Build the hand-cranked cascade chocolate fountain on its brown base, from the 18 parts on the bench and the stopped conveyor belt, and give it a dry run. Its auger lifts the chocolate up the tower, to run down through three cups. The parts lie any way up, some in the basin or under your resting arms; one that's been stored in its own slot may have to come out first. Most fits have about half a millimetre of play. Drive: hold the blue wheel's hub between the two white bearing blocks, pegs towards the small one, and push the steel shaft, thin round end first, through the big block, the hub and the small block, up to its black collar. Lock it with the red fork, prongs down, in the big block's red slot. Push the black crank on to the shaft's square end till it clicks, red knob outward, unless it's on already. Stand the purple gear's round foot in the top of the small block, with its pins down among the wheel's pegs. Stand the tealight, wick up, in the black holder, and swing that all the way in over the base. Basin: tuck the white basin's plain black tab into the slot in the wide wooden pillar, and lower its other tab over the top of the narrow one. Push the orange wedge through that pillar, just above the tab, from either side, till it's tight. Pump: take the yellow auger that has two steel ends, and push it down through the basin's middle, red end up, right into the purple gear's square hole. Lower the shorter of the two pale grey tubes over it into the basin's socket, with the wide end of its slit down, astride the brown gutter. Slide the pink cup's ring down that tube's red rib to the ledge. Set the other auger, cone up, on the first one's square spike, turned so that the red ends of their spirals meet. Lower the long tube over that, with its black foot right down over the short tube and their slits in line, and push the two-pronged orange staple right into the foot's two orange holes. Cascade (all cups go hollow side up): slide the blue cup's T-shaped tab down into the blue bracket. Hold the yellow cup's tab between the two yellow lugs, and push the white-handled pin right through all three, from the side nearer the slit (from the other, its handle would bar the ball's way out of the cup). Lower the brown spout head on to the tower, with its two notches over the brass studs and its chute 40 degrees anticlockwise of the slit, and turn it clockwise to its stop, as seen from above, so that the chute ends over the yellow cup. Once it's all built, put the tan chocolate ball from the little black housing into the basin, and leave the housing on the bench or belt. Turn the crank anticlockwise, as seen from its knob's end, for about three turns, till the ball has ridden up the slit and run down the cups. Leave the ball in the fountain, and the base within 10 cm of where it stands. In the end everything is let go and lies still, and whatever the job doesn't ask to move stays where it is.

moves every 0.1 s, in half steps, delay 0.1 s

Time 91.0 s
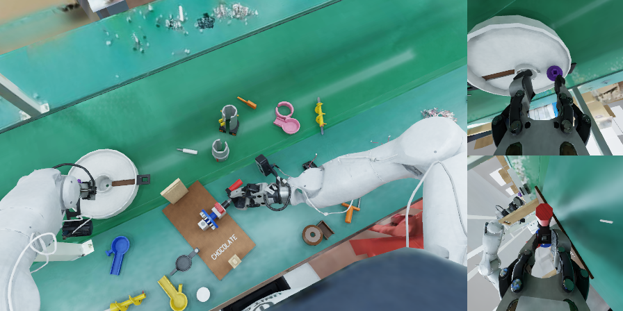C571 R501713291408538499536586464026e602622297 L390706297477595521403479490037e426590231

L545496486499496493500
L543496486499496493485
L556498480497494492485
L573500477496494490490
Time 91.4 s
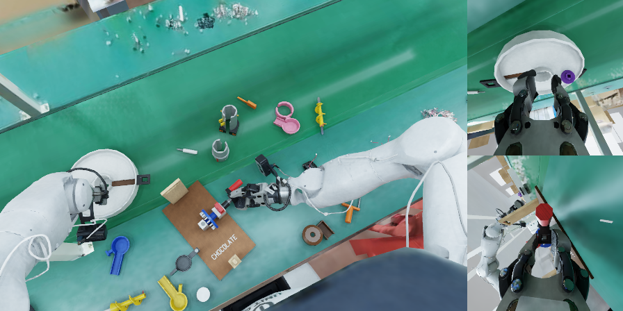C571 R501713291408538499536586464026e602622297 L401706293481597518402484487023e426585231

L549498486499496493500
L549498486499496493488
L559500479497494492489
L571502476498494490494
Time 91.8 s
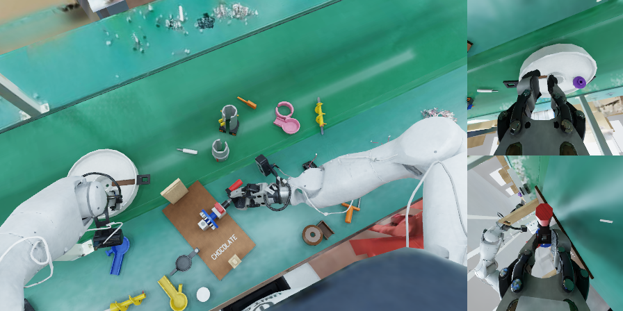C571 R501713291408538499536586464026e602622297 L412706289486598515402489483009e427582230

L549500486499496493500
L550500484499496493496
L559502479497494492500
L571504476496494490500
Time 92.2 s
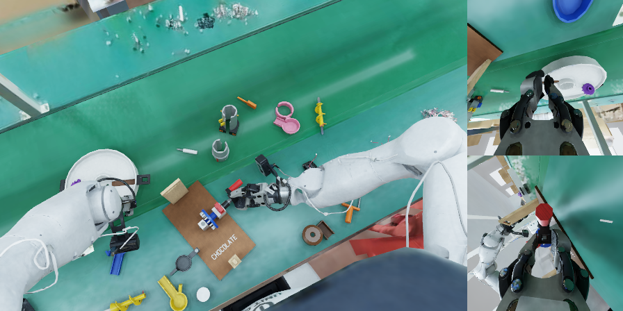C571 R501713291408538499536586464026e602622297 L426707284492599512402495479000e427580230

L547502485498498495500
L549502486498498495500
L561504480497494492500e492506494
L573506477498494490500e491510496
